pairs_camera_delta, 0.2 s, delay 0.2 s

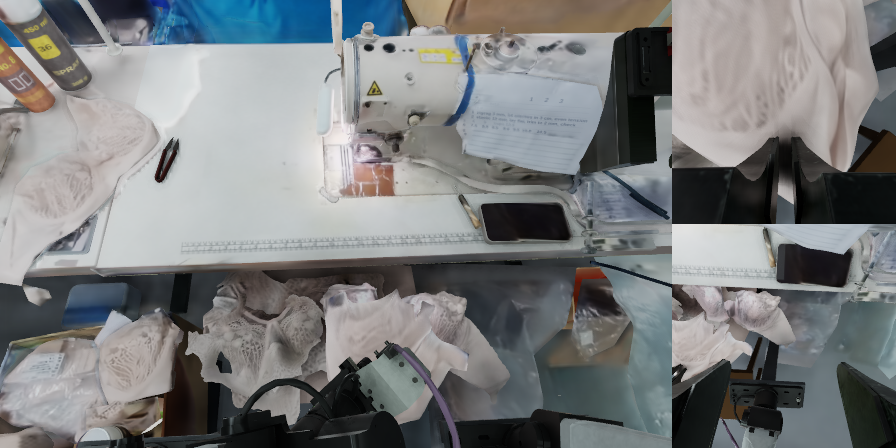R 289 -66 344, -6 -1 100, 100 -6 6, 87. L 39 238 513, 52 -10 85, 65 69 -32, 9. Camera 575, 2 -44 -90

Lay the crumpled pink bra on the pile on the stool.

R: position x=+0 y=+0 z=+0 | L: position x=-4 y=+16 z=+61 rotation rx=+1.3 ry=+0.5 rz=-2.6 grip=-9
